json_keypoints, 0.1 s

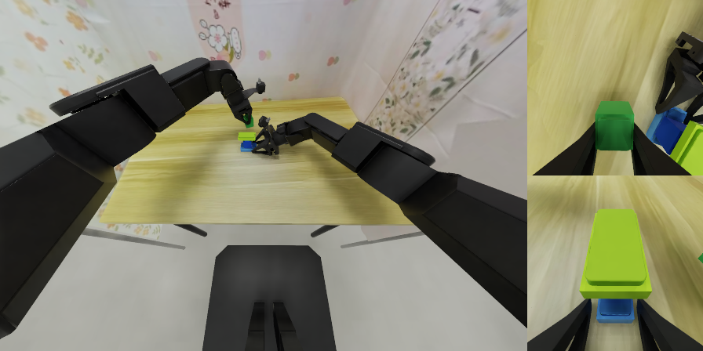R 616 61 15, 0 88 -47, 100 0 0, 44. L 701 92 78, 8 -26 -96, -93 -37 2, 30. Base. Camera 220 24 466, 50 0 -86, 0 -100 0
{"right": {"points": [616.2, -44.7, 71.5, 584.5, 61.3, 15.2, 648.3, 61.2, 15.2]}, "left": {"points": [691.1, 123.9, 193.5, 677.4, 83.2, 78.6, 724.2, 101.7, 77.5]}, "base": [0.0, 0.0, 0.000]}

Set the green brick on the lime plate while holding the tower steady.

{"right": {"points": [616.2, -44.7, 71.6, 590.0, 61.4, 15.5, 642.8, 61.3, 15.5]}, "left": {"points": [674.4, 138.4, 208.6, 660.1, 99.3, 93.9, 702.9, 111.5, 93.0]}}
